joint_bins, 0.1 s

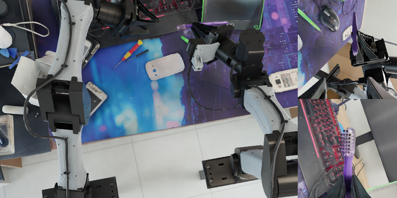R joints -4 78 31 26 -35 -73, 378 -159 162, 80 52 -29, 48 -27 83, 9. L joints -16 131 125 -82 63 -12, 392 -35 202, -22 -86 -45, 6 -47 88, 46. Camera 0 36 1121, 21 -4 -98, -18 -98 0

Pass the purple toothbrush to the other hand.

127 130 127 135 125 127 0 127 132 132 126 131 128 105
